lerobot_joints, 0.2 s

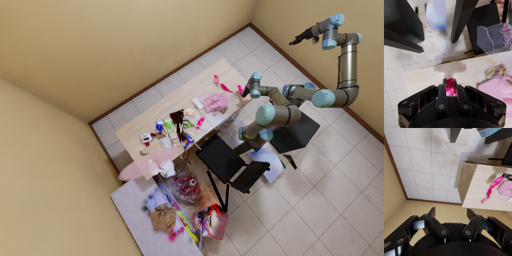R joints 46 -127 110 -96 -70 -40, 374 -355 435, 49 0 -87, -1 100 0, 87. L joints 41 -91 128 -129 -90 -31, 368 86 96, 1 0 -100, 30 96 0, 21. Camera 166 965 1449, 22 -21 -95, -69 -73 0
{"right_j1.pos": 45.8, "right_j2.pos": -127.4, "right_j3.pos": 110.4, "right_j4.pos": -95.5, "right_j5.pos": -70.3, "right_j6.pos": -39.9, "right_grip.pos": 100, "left_j1.pos": 40.9, "left_j2.pos": -90.6, "left_j3.pos": 128.2, "left_j4.pos": -128.5, "left_j5.pos": -90.2, "left_j6.pos": -31.1, "left_grip.pos": 24}

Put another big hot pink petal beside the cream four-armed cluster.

{"right_j1.pos": 45.8, "right_j2.pos": -127.4, "right_j3.pos": 110.4, "right_j4.pos": -95.5, "right_j5.pos": -70.3, "right_j6.pos": -39.9, "right_grip.pos": 100, "left_j1.pos": 39.0, "left_j2.pos": -84.1, "left_j3.pos": 130.8, "left_j4.pos": -137.5, "left_j5.pos": -90.2, "left_j6.pos": -33.1, "left_grip.pos": 0}
